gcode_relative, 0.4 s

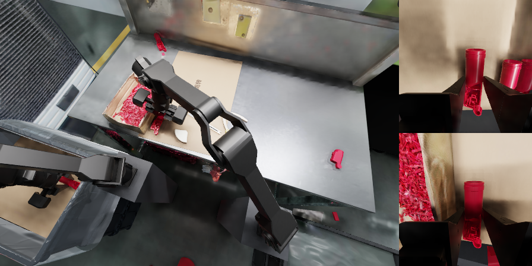R 246 216 198, -1 23 -97, -4 -97 -23, 24. L -103 523 40, 1 -2 -100, 100 -3 1, 23. Camera -3 -26 737, 38 13 -91, 32 -95 0

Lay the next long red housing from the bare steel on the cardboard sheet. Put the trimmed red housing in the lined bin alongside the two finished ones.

T1 G91 G1 X0.2 Y-0.6 Z-7.6 A0.0 B0.0 C0.0 S9.4
T2 G91 G1 X-0.1 Y0.1 Z-5.1 A0.0 B0.0 C0.0 S10.3
